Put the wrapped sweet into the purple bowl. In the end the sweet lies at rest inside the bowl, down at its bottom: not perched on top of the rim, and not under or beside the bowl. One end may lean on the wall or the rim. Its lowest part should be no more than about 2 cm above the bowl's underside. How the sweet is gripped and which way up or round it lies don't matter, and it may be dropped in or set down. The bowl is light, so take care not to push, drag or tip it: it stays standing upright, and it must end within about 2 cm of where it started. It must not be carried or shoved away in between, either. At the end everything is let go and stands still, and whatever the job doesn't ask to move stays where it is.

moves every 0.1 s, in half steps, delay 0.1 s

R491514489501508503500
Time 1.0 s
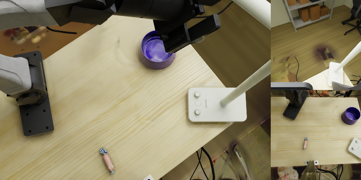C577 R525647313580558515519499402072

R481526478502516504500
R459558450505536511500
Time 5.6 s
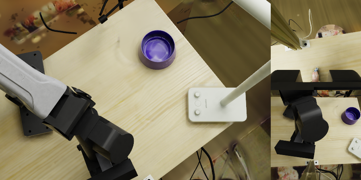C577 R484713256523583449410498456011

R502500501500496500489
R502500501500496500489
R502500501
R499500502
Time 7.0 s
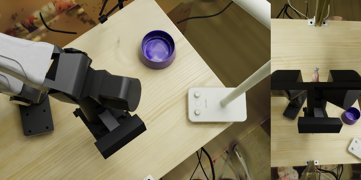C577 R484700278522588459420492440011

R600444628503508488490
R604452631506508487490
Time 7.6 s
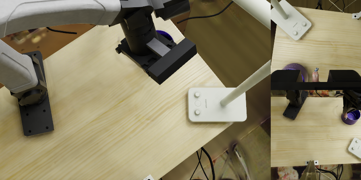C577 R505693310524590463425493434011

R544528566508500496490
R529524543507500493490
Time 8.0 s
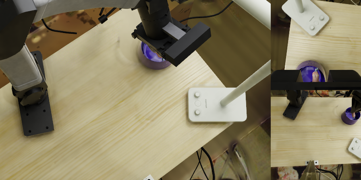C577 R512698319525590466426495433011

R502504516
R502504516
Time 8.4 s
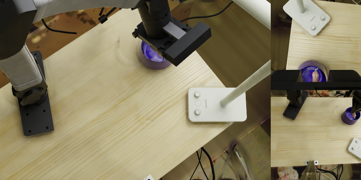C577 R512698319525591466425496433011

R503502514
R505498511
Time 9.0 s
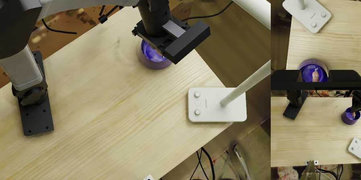C577 R512699321525591466425496434011

R502496501
hold
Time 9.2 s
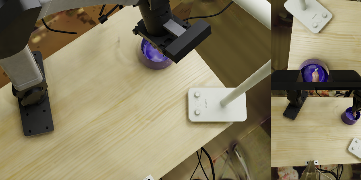C577 R512699321525591467425496434011

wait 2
R507502497
R515506496
R507522493499500502490
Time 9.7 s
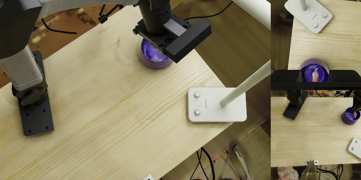C577 R512699321525591467425496434011

R498534489498498503490
R492532487
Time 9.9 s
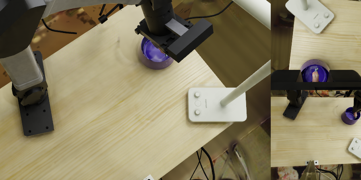C577 R514700322526591467425497434011

R482536483496498507490
R482538483496500509490
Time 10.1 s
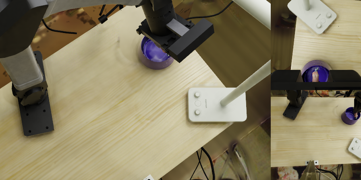C577 R514701322527591467425498433011

R486540485497500508490
R488540485496500507490
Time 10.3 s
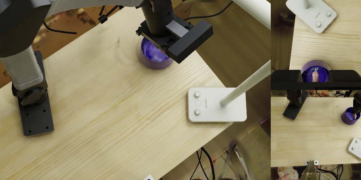C577 R514702322526591467426497433011

R488538485496500507490
R487532484496500507490
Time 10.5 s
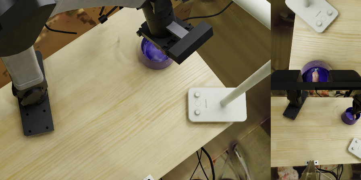C577 R514704322526591467426497433011

R492520487498500503490
R500508490500500500490
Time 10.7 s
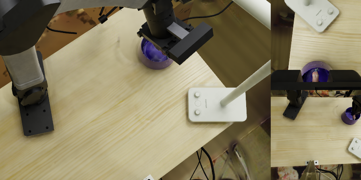C577 R514705322526591467426497433011

R500508490499500502514
R498508489499500502511
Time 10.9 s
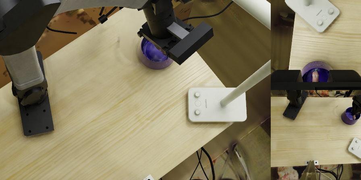C577 R515705322526591467426497433011

R498508489499500502511
R498508489
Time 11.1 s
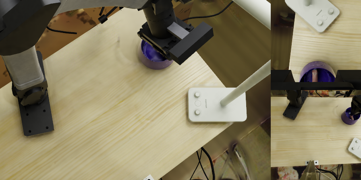C577 R515705322526591467426497433023

R498508489
R498508489
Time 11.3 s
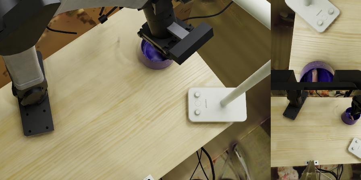C577 R515705322526591467426497433022

R498508489
R495508489
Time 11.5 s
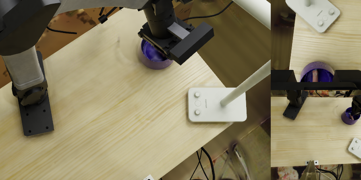C577 R515705322527591467426498433022

R493508493
R492508494
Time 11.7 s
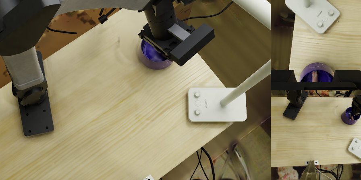C577 R515706321526591467426497433022

R494504498
hold
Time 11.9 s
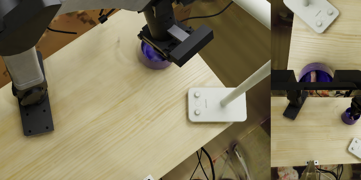C577 R515706321526591467426496433022

hold
hold
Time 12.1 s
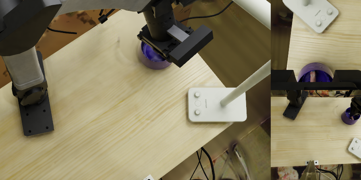C577 R514706321525591467426496433022

R506494502
R514486505
R515468506
R522448507
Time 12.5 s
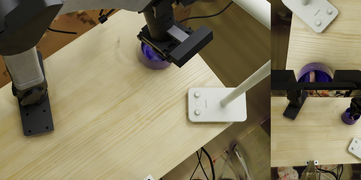C577 R514707321524591466426494433022

R527416511503500492500
R527394511503500492500
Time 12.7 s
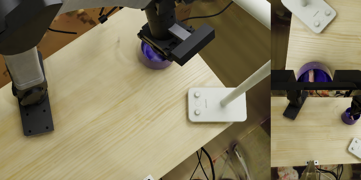C577 R514703321522591465426493433022

R525394510505500489500
R524400511507500486500
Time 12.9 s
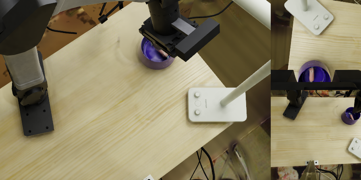C577 R515697321521591465426491433022

R517422507506500487518
R513434506506500487518
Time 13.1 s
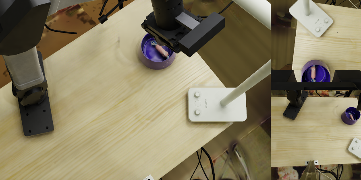C577 R515693321521591465426491433027

R513448506506500487508
R511456505505500489500
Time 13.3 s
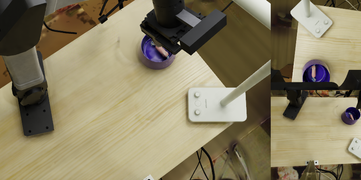C577 R516691321521591465426492433041

R511458505505500489500
R513458506505500489500
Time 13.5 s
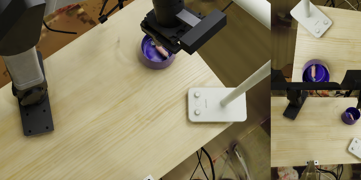C577 R516690321521591465426492433039

R513460506505500489500
R513460506506500487500
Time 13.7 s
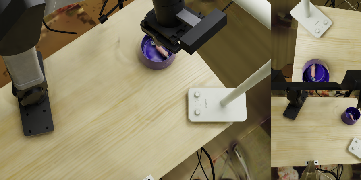C577 R516690321521591465426492433039

R509468504505500489500
R504478501502500494500
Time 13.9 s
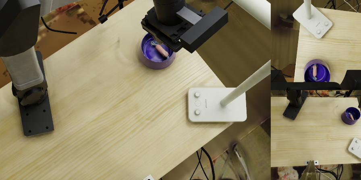C577 R516687322524591466426495433039

R502492501
hold
